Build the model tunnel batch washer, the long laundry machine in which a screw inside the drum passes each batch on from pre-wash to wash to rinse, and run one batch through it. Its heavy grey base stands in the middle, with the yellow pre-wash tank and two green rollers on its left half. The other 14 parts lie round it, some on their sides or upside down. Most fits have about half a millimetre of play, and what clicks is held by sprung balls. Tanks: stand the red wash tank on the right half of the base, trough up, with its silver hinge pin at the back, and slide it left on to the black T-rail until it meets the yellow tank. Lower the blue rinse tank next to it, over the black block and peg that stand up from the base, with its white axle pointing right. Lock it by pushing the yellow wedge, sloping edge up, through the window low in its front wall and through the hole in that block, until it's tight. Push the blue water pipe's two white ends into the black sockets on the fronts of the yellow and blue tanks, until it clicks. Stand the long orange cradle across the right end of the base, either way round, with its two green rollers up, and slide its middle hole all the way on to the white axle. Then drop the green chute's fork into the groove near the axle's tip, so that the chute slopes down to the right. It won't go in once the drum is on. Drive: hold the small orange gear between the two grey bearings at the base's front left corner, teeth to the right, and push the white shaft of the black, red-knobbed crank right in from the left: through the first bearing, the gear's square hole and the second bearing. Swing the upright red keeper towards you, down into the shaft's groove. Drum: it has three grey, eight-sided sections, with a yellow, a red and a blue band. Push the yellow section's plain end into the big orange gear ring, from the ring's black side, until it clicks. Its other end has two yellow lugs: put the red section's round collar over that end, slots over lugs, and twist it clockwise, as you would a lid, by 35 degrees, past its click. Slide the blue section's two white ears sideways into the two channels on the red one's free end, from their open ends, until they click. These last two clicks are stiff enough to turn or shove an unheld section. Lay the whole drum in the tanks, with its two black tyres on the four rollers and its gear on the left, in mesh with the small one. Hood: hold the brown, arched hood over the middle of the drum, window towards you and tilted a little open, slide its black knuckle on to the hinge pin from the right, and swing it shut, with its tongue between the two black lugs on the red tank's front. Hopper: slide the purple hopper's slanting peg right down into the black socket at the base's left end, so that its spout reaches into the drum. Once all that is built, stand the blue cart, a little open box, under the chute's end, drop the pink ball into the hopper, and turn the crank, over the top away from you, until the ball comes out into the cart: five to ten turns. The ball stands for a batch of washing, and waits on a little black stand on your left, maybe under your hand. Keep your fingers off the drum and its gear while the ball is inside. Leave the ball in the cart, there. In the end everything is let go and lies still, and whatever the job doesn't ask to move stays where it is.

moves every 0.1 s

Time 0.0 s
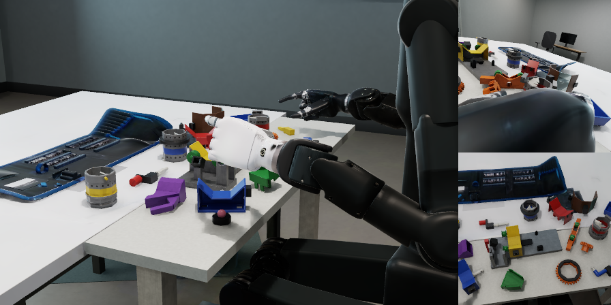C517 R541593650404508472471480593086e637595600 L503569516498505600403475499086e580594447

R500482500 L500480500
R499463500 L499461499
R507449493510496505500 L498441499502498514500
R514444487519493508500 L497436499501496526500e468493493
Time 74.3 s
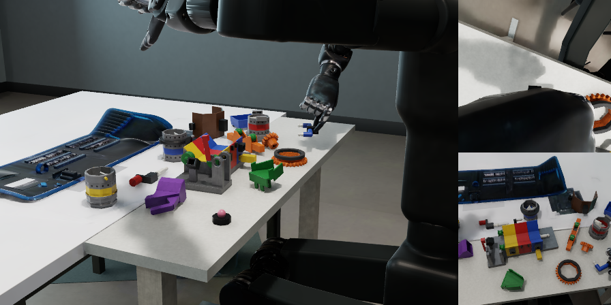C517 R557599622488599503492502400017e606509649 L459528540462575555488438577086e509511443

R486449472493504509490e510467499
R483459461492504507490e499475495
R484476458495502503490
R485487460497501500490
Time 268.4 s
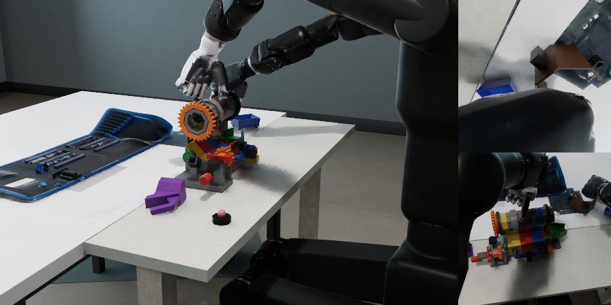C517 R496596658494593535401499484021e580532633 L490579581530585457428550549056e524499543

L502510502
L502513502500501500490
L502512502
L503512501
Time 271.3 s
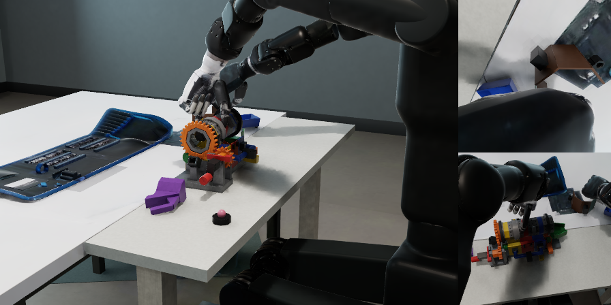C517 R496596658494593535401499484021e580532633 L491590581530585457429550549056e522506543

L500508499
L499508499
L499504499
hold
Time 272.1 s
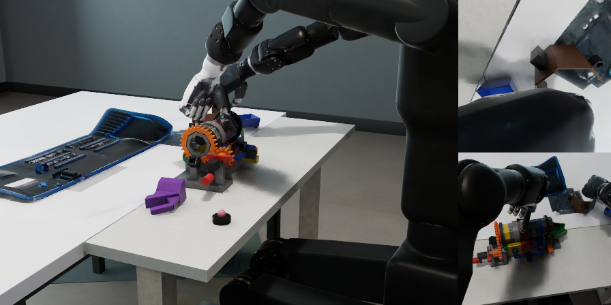C517 R496596658494593535401499484021e580532633 L491592581529585457429550549060e522508544

L500500500500500501514
hold
hold
hold
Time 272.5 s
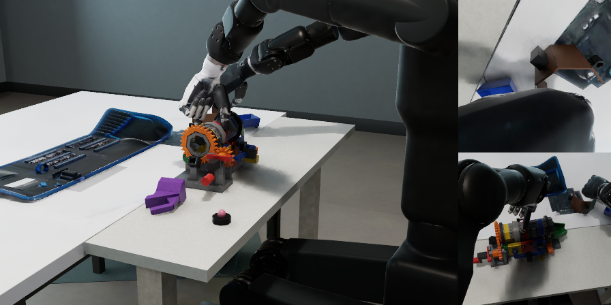C517 R496596658494593535401499484021e580532633 L491592581529585457429549550064e522508544

hold
hold
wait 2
L494485507
L490469515
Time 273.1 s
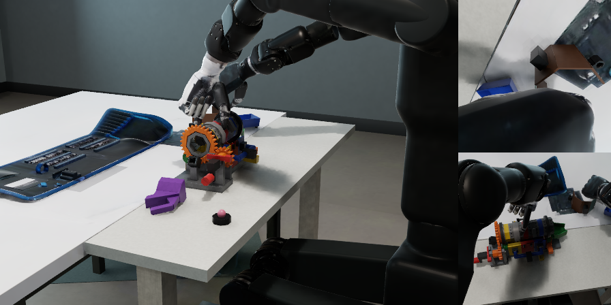C517 R496596658494593535401499484021e580532633 L490589582530585456429550549064e522506544

L490459518503509503500
L496458517506519506500
L505462510508528509484
L509464504510533511484e496445471
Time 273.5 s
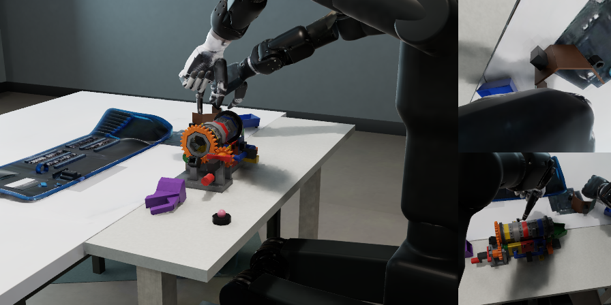C517 R496596658494593535401499484021e580532633 L490577588507590458442538572058e524494541

L514466497509534510494e495449467
L516468495510533509500
L516470494509534510500
L517471494509534510500
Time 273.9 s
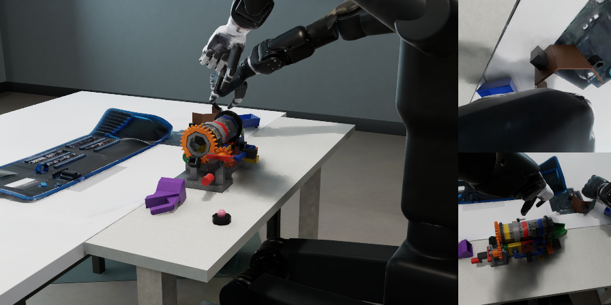C517 R496596658494593535401499484021e580532633 L497566588475594476482520596054e523479529

L516473493509534511500
L514474492509533511500
L515475492509532510500e487487462
L514475494509532510500e482493458
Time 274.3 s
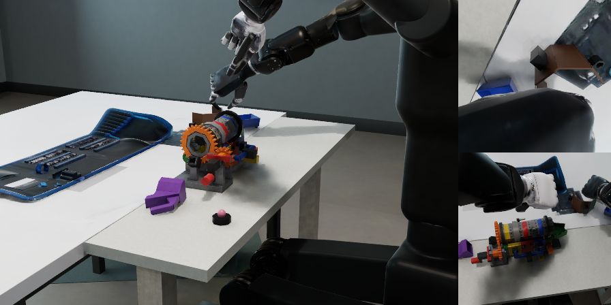C517 R496596658494593535401499484021e580532633 L504556586453588506530509595054e521471518

L513477494510531508500
L511482492509531508500
L506486492507526508500e483506467
L499487494506521507500e481511468
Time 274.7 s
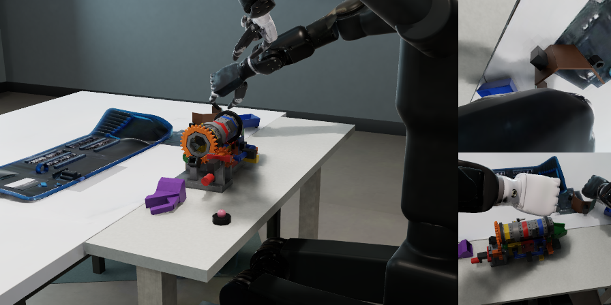C517 R496596658494593535401499484021e580532633 L510548585452579538568506573054e516471506

L496492496504510502500
L495498497
L498501499
hold
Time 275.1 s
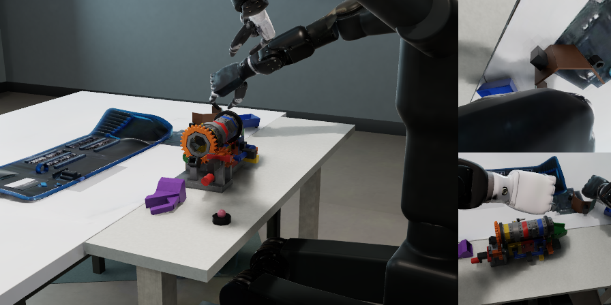C517 R496596658494593535401499484021e580532633 L509546584453577543571504570054e513472501

hold
hold
hold
hold
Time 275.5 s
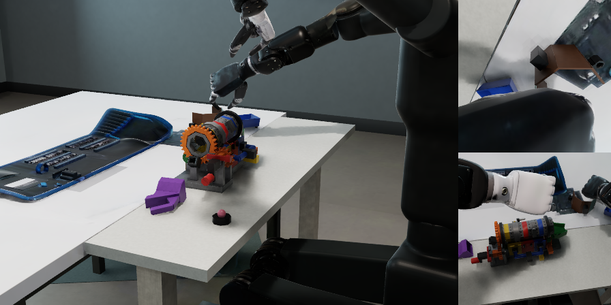C517 R496596658494593535401499484021e580532633 L509547584453577543571504570054e513472501

hold
R499504503
R498508506
R498510506
R499510503
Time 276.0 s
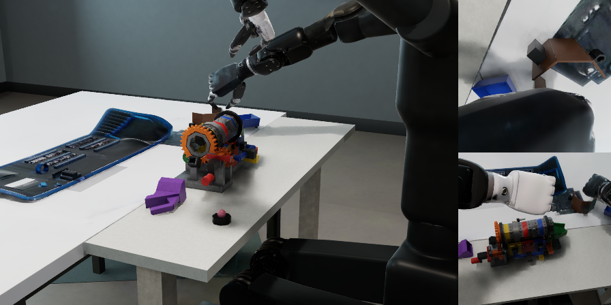C517 R495596661493593536401498484021e578534631 L508547584453577543571504570054e513473501

R500508501
R500507501
R500508501
R500509501
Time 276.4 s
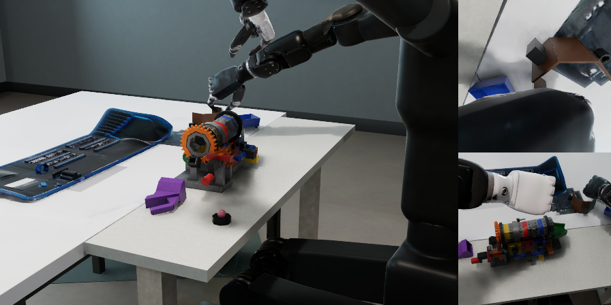C517 R494599662493593535401498484021e578536630 L508547584453577543571504570054e513473501

R500509500
R500506500
R500504499
R500502499500499500480
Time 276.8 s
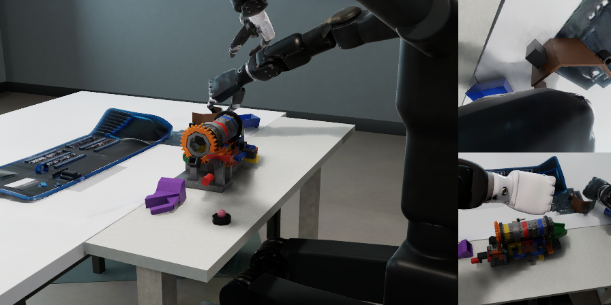C517 R494600662493593535401498484012e577537629 L508547584453577543571504570054e513473501

R500501499500499500480
hold
hold
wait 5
R501481501
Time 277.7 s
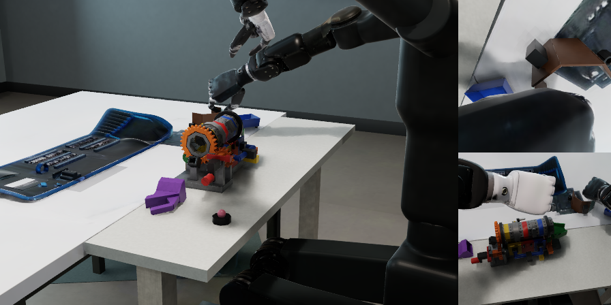C517 R495600661493593535401499483002e578536630 L509547584453577543571504570054e513473501

R500461501499501500500
R502445493490501504500
R501433484481501510500
R507443476472504511500
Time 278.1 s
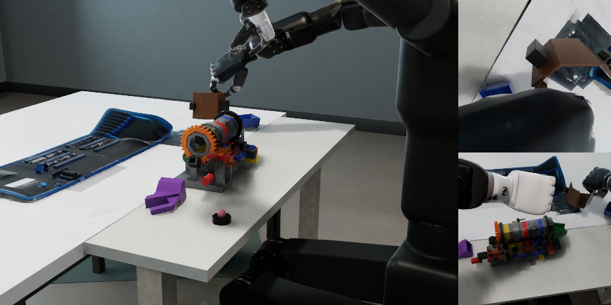C517 R496584652488598514402491484002e584526637 L509547584453577543571504570054e513473501

R511457471465507510500
R512469465463510508500
R513477463463511505500
R513484461463512502500
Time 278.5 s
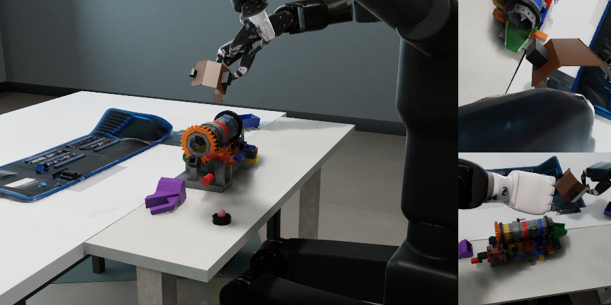C517 R499571636476591465403477506002e594525644 L509547584453577543571504570054e513473501

R512486460463513500500e517524506
R511490458463515498500e513526502
R510493454462515496500
R511495455465516492500
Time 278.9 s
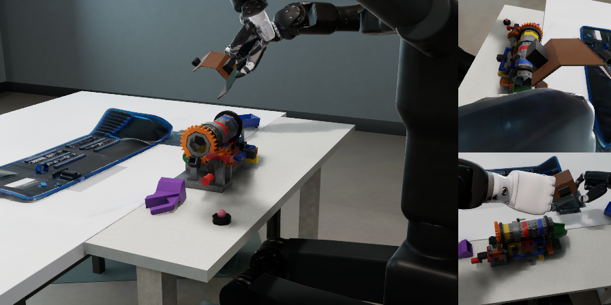C517 R503567618468561428407494536002e598531645 L509547584453577543571504570053e513473501

R511494455467517490500
R511490460474517486500
R508484460475517485500
R508489455477515483500
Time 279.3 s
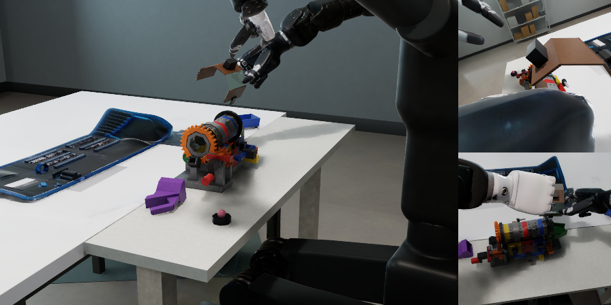C517 R507566601455533417424534555002e596519645 L509547584453577543571504570053e513473501

R507493453479515482500
R506499458484511485500
R505505465489508487500
R502504480494504492500e487492492
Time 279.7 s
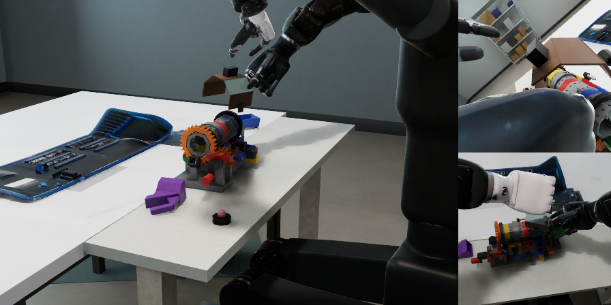C517 R510568589446526420443559557001e590517642 L509547584453577543571504570053e513473501

R500499489e492490495
R499495496
R499495498
R500497498
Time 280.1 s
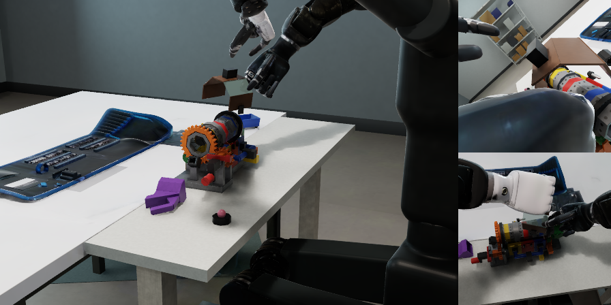C517 R510568587447526419444561556001e588515641 L509547584453577543571504570053e513473501

R500498498
R500498498
hold
hold
